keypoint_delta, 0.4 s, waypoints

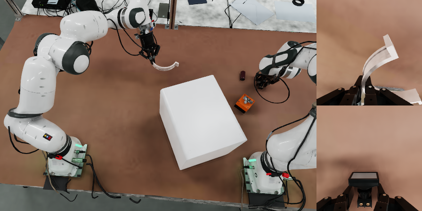R 667 1114 688, 0 100 0, 97 0 -23, 47. L -26 978 756, 22 87 -44, 89 0 45, 9. Camera 1134, 1 90 43, 100 -1 0

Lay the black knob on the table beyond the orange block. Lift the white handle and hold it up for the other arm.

R499500499494499500503500500 L500501501492499494508500502
